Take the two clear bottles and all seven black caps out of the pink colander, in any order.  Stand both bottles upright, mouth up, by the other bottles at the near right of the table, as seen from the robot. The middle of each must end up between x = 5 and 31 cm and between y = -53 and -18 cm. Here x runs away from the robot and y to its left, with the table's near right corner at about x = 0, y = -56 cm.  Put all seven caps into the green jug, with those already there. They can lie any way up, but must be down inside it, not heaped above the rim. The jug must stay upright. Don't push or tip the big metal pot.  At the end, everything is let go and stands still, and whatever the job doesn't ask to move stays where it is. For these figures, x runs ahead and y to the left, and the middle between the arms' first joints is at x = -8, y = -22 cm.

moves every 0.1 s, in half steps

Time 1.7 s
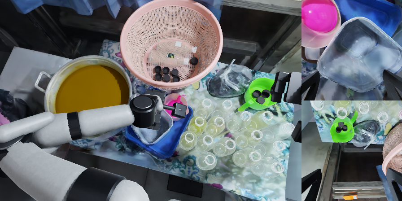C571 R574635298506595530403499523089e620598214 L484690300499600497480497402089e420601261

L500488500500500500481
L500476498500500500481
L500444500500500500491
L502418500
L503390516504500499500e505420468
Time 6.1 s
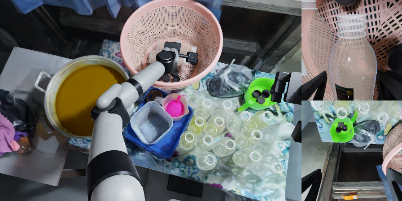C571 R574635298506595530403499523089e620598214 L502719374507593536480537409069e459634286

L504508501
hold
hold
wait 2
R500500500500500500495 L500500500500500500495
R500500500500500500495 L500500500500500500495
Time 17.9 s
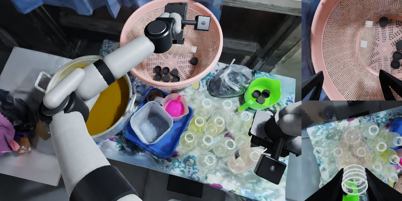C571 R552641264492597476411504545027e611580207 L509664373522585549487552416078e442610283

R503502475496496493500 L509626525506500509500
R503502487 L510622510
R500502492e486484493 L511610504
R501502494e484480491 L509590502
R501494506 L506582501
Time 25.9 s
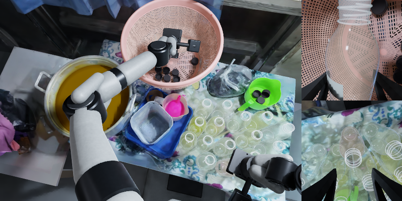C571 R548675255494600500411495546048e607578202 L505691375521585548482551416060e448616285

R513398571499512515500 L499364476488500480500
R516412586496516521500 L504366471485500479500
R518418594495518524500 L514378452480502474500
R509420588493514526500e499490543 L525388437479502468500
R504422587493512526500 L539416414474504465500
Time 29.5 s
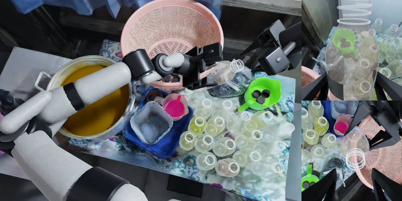C571 R548630318444582502444460573048e605583234 L533650319581558497496501400060e424602268

R491510498
R485512499
R481518496
R478520494
R480518494
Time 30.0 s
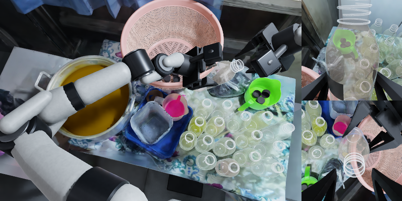C571 R545633318444583503445460573048e605583235 L533650319581558497496501400060e424602268

R481516496
R481516496
R483516496
R487512495
R493506495
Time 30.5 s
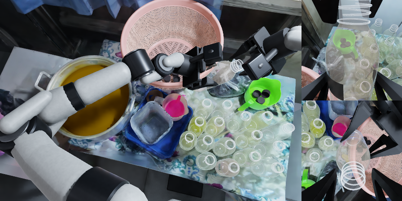C571 R542635318444582503445460573048e605584236 L533650319581558497496501400060e424602268

R495504495
R495504497
R497504497
R497502497
R497502497
R497502497
R497502497
R497502497
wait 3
R500500500502500502495
R500500500502500502495
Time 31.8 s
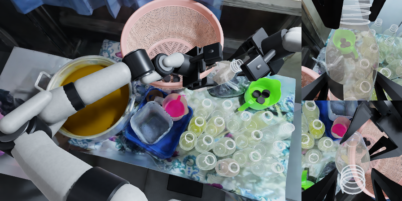C571 R541636318443582503445459572045e605584236 L533650319581558497496501400060e424602268

R500502498500500500490
R500502498500500500490
R500500498500498500490
R500500500500498500490
R502498500500500500490
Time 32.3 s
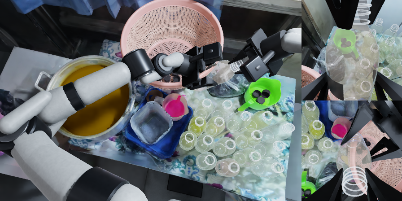C571 R541636318443582503445459572028e605584236 L533650319581558498496501400060e424602268

R504498499500500500490
R502498500500500500490
R500498500500500500490
R502498500500500500495
R502498500500498500495
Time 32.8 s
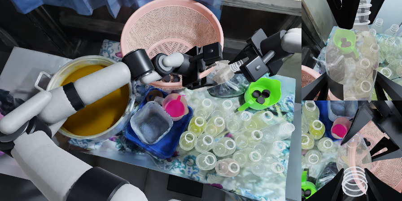C571 R541636318443582503445459572027e605584236 L533650319581558498496501400060e424602268

R500498500500498500495
R500498500500500500505
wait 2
L500502500500500500520
L500500500500500500520
L500500500500500500512
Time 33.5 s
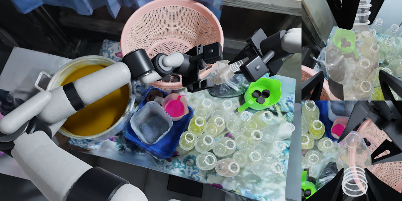C571 R541636318443582503445459572027e605584236 L533650319581558498496501400077e424602268

hold
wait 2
R512502499 L490494502
R522504499 L482488502
R548510484499496496500 L458476513500496502500
R571516470496496493500 L440468527501494504500
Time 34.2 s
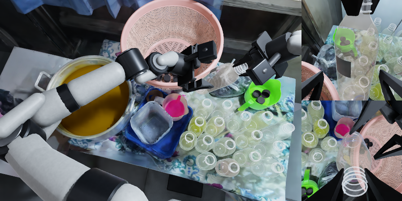C571 R544637316443582501443459571027e605585235 L530649319581558497497500400078e423600266

R569516432494490483500 L444490573501484512500
R558514398493484475500 L458520609500474518500
R543510374492476471500 L475544622497470523500
R539496377496476470500 L489550619499472523500
R541498377496478470500 L496556615500472520500
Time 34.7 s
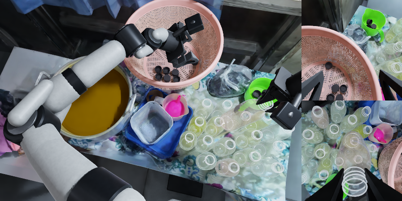C571 R559641288464592486424479562027e608578216 L519656346569571513520499402078e430604274

R539502377494480471500 L496566607500474520500
R536500390495482475500 L498590588498476521500
R532500401495482477500 L502602575498476519500
R529500416495484478500 L506622548497480515500
R523500426498486482500 L509628531499484513500
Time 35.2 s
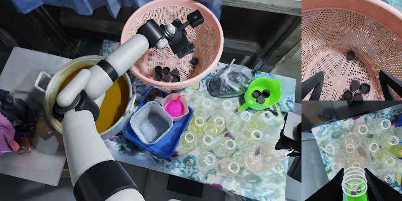C571 R566642262486596476413499549027e605574197 L518680366553581526540503408078e446616285

R518500443499490486500 L509620514498488509500
R517500453497492488500 L511608506497492507500
R512500471498494492500 L509590502499494506500
R506500480501496494500 L507578503499494506500
R504500489 L505562503501494504500
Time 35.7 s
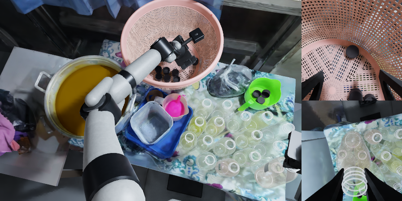C571 R569642253494597475411506544027e603574189 L520705367546584527546504411078e455628287

R503500495 L505548503e522534497
L501532504500498502500
L498522502
L498510502
L499502504
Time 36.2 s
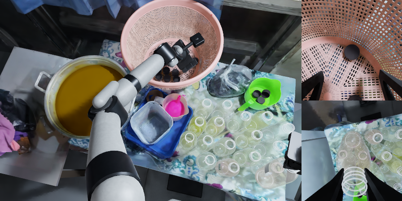C571 R569642253495597475410507544027e603574189 L521711367545585528547504412078e458633287

L497502505
L495502503
L497502503
L497502503
L497500503
L497502503
L497502503
L497500503
L497502503
L497502503
L497500503
R500512498 L501510504500498502495
R499524496 L506518507500498502495
